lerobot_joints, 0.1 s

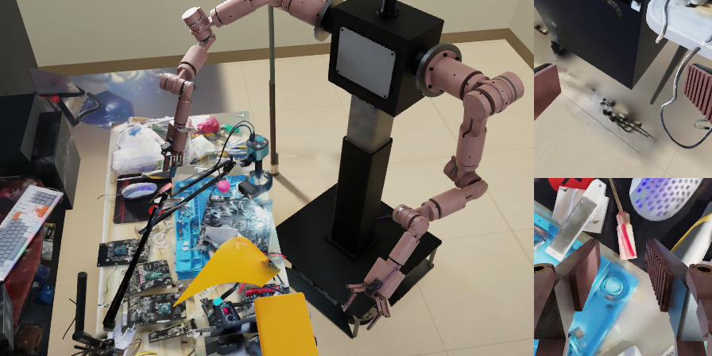R joints -50 48 48 -68 52 62 33, 602 -433 88, 36 -2 -93, -7 -100 -1, 35. L joints -82 -99 94 -98 18 42 -25, 583 443 82, 75 0 -67, 1 -100 1, 81. Torso joints 197. Base. Camera 1385 921 1512, -50 -52 -69, -73 69 0
{"right_j1.pos": -50.1, "right_j2.pos": 48.4, "right_j3.pos": 47.7, "right_j4.pos": -67.9, "right_j5.pos": 51.5, "right_j6.pos": 62.1, "right_j7.pos": 32.7, "right_grip.pos": 43, "left_j1.pos": -81.8, "left_j2.pos": -98.9, "left_j3.pos": 93.8, "left_j4.pos": -98.4, "left_j5.pos": 18.4, "left_j6.pos": 42.5, "left_j7.pos": -24.7, "left_grip.pos": 100, "t1.pos": 197.4, "forward.pos": 0.0, "left.pos": 0.0, "turn_left.pos": 0.0}

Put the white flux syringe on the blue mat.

{"right_j1.pos": -50.5, "right_j2.pos": 48.9, "right_j3.pos": 47.0, "right_j4.pos": -75.5, "right_j5.pos": 46.1, "right_j6.pos": 69.7, "right_j7.pos": 51.7, "right_grip.pos": 45, "left_j1.pos": -81.8, "left_j2.pos": -98.9, "left_j3.pos": 93.8, "left_j4.pos": -98.4, "left_j5.pos": 18.4, "left_j6.pos": 42.5, "left_j7.pos": -24.7, "left_grip.pos": 100, "t1.pos": 197.4, "forward.pos": -0.1, "left.pos": 0.0, "turn_left.pos": 0.0}
